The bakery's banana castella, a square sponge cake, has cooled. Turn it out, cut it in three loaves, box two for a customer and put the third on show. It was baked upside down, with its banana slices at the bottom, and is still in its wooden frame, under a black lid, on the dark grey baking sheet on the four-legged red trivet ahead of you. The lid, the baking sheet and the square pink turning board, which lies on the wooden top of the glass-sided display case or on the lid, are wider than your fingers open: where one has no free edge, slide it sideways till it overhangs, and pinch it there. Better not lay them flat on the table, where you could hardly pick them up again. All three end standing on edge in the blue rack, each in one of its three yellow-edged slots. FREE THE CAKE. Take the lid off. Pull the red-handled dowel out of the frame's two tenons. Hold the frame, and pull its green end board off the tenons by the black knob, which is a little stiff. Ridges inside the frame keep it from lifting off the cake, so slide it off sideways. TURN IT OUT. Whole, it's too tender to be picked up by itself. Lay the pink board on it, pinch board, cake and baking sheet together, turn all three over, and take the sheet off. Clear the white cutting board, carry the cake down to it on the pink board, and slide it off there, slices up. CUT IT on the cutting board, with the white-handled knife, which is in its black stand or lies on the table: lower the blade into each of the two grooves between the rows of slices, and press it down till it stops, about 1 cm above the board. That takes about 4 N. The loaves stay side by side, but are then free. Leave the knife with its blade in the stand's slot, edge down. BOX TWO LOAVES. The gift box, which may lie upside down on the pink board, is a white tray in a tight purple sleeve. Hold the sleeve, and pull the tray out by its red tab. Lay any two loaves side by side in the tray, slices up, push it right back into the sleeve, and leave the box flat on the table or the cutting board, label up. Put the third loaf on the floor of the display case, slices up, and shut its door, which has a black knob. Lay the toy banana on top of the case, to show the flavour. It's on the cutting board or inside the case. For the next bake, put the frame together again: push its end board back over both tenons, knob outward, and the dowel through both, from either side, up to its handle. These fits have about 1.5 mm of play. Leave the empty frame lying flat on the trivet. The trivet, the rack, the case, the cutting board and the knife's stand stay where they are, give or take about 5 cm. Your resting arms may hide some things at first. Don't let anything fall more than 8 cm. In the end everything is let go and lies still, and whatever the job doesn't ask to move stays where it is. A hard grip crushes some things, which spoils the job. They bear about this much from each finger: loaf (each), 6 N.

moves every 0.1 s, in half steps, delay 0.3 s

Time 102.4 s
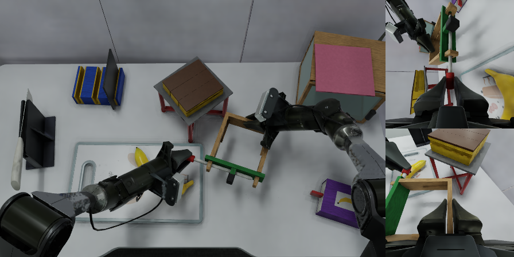C565 R532722357428564527536501593010 L497723334573543554483587454017

L511500494
L514500493
L514500493
L516500494
L512498497
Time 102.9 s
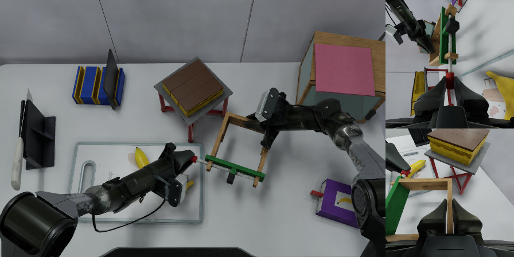C565 R533722357428564527536500593010 L499723333573542554483588455017

L515498495
L518496494
L523494492
R496498498 L524494490
L518496493
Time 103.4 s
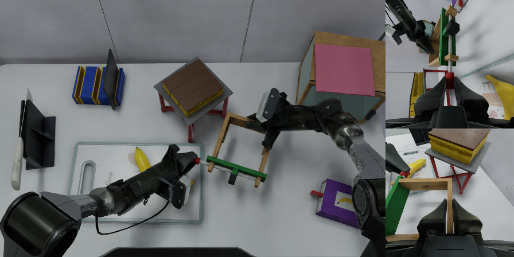C565 R533722357428564527535499594010 L501724332572543555484587454017

L508500497
L505500498
L504500500
hold
hold
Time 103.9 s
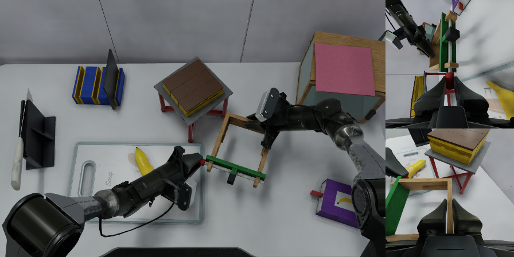C565 R533722357428564527536501593010 L504723331572542555483588455017

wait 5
L501500498500500500518
L501500498500500500518
L501500498500500500514
L496502500
L495502502
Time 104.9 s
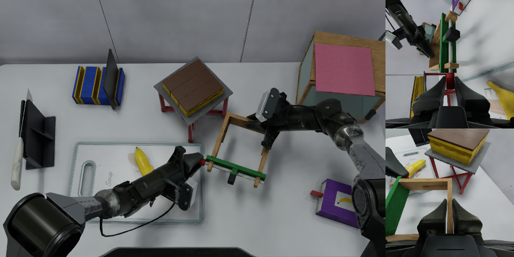C565 R533722357428564527536500593010 L504723331572542555483588455019

L496502500
L496502500
L496502500
L496502500
L481494488
L465486474
R507496503501508494491 L458478467
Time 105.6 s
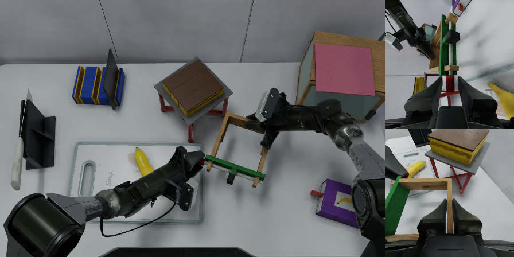C565 R533722357428564527536501593010 L505723331573542555483588455033

R514490504499516487491 L459474468
R520484504498528480491 L474482478
R525482506496536474491 L488492488
R527482507498540473491 L493500495
R529484508501544472491 L497502497
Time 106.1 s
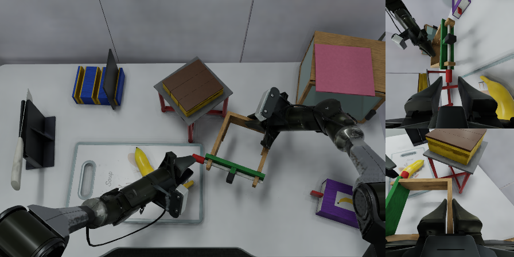C565 R534721357432567530541500591010 L499719326572541555484588455033

R531490509503544473491 L497502497
R533492510506544475491 L497502497
R533498510510544481491
R533502510513542484491
R537512509519540491491
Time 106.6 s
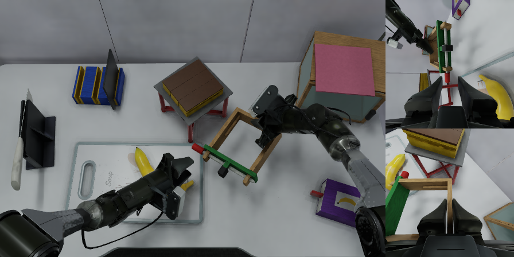C565 R539718357455579543562493578010 L498719325573542555484588455033

R539520510523536497491
R546534509527532507491
R550542506531528513491
R535526509527518514491
R544524510528520516491
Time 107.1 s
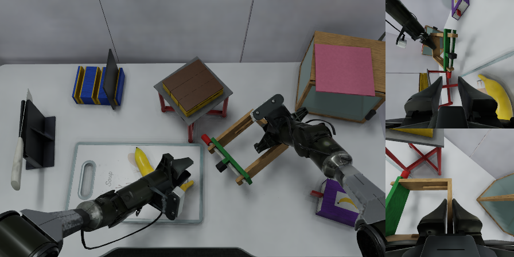C565 R547723355478580556580482557010 L498719325573542554483588455033

R550526510530520521491
R537520511525512517491
R535516509519508517491
R541512511516508518491
R554510512512506523491
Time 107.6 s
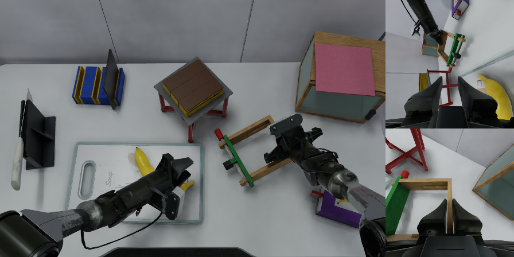C565 R558732353482569570590483540010 L498719325573542554483588455033

R558508512507502525491
R556502511501500522491
R548500510498498521491
R532506511498496514491
R518512514502496512491
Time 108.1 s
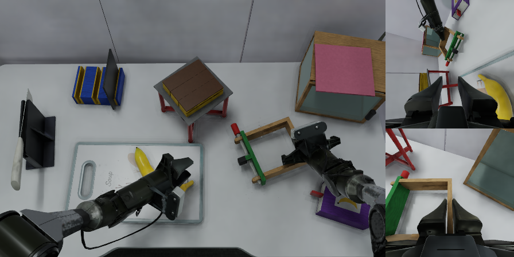C565 R570736353480564574594492532010 L498719325573542554483588455033

R503522514504494510491
R496528514505496509491
R491526516508494506491
R493520517509496504491
R495508517509498504491
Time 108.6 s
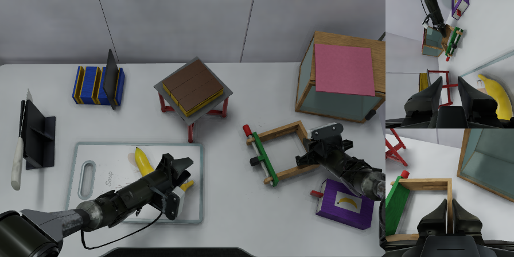C565 R577741352477567571595500531010 L498719325573542554483588455033

R495506511506498502491
R497506507504498502519
R497504507504498502519
R497504507504498502514
R495502507
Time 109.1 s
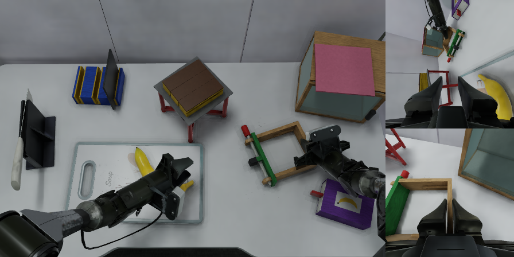C565 R577744354475565572595501532011 L498719325573542554483588455033

R496500505
R498500504
hold
hold
hold
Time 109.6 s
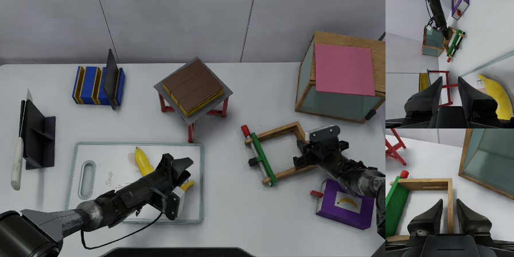C565 R576745354474564573595501532027 L498719325573542554483588455033

R505480487
R511460474
R512454472502496494500
R511464470502494490500
R512474477505492483500
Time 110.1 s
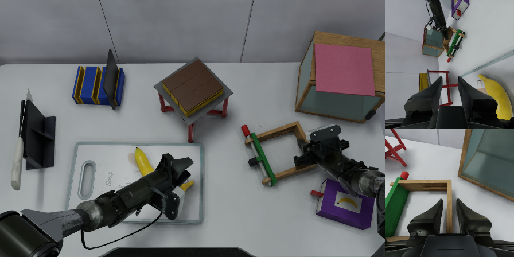C565 R577742355474562574595501532027 L498719325573542554483588455033

R513478484509492480500
R517480490512490472500
R522480494515490469500
R525478498519488467500
R527476498522488464500
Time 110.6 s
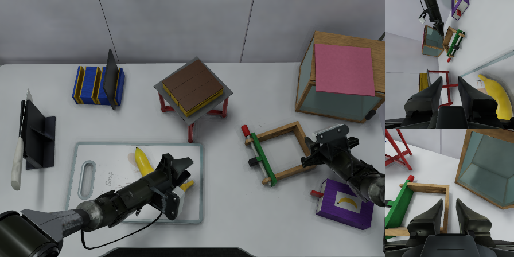C565 R579734353475559577593493536027 L498719325573542554483588455033

R525472502525488463500
R526470505525488461500
R525470506525490461500
R524470506525490461500
R522470505525492461500
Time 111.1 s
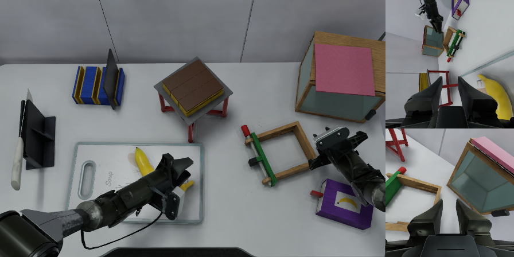C565 R585729354482552583584463541027 L498719325573542554483588455033

R520470504524492460500
R517470505524494458500
R515472506524494458500
R512470507522496457500
R508472508522498459500
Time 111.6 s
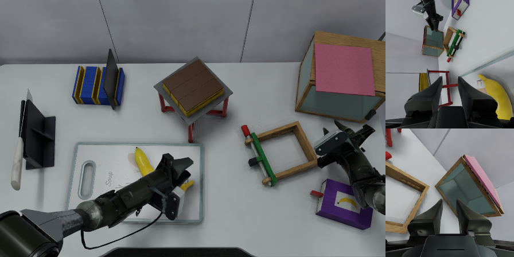C565 R589722357489540591566435537027 L498719325573542554483588455033

R504474506520498458500
R502474505520500458500
R501470503520500458500
R499472502516500461500
R496482498512500472500
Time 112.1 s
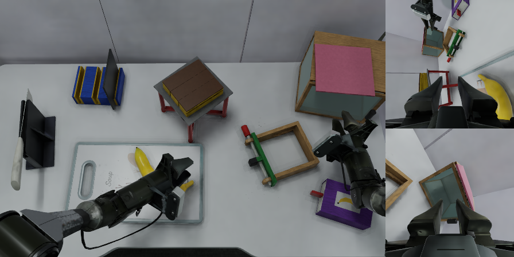C565 R593715360497526597541412524027 L498719325573542554483588455033

R494486498509500478500
R493488497509500480500
R493488497506500481500
R493492495505500483500
R493492495504502484500
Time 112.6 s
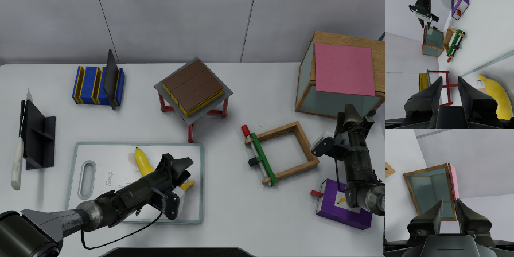C565 R594708361502514599519403513027 L498719325573542554483588455033

R493490495507502483500
R493492495506500485500
R493498495502500490500
R492504494
R492508494
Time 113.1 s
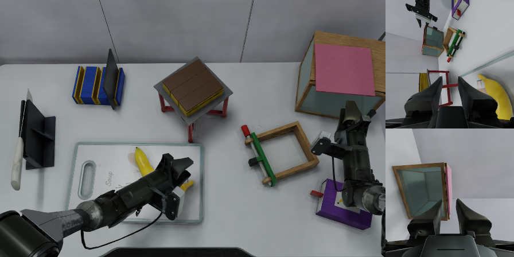C565 R594705362505507600506400507027 L498719325573542554483588455033

R492508494
R492508494
R492508494
R493506495
R495504496
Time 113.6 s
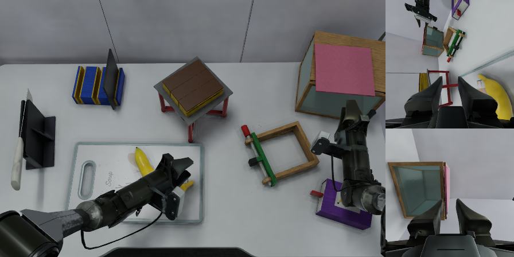C565 R594704362506506600502400505027 L498719325573542554483588455033

hold
hold
hold
hold
R506504518 L500500504492496492500
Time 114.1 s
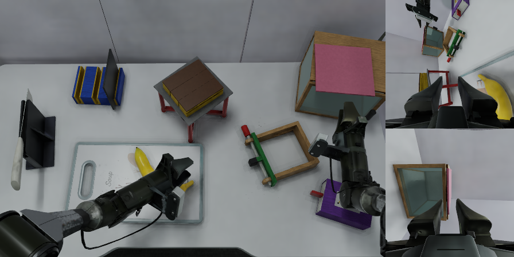C565 R593705361505507600502400507027 L498719325573542554483588455033

R512510533 L499500508485492485500
R514510545502502501500 L498500510475488476500
R513508547504502500500 L499500513471488472500
R512504542 L500500515468486469507
R511500541504500500500 L501498518467486466507
R509496541507500499500 L503496519467484466500
R509498541 L503494519467484466500
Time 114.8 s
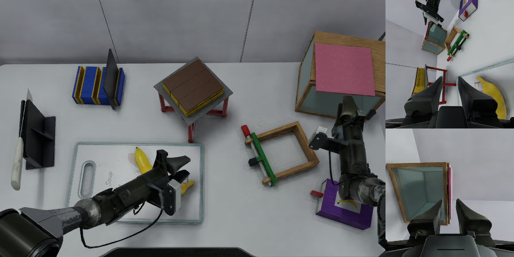C565 R594707367505506600503400506027 L496719327573541554497582443035

R507500529 L503494519467484466500
R506498518 L503494519467486464500
R504500510 L503494519465486464508
R503500508 L502492520465486464508
R503500508500500500472 L500492520465486465500
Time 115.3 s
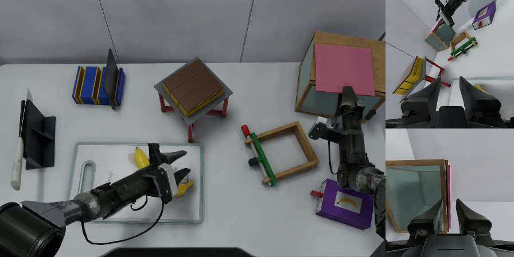C565 R595707373505503600503400503027 L495719330575538554521564426040

R504502506500500500472 L500492520465486465500
R503502503500500500487 L500492522465488465500
R504502502 L500492522467488466500
R500486496 L497492523467488464508
R496468490 L497492523465488464508
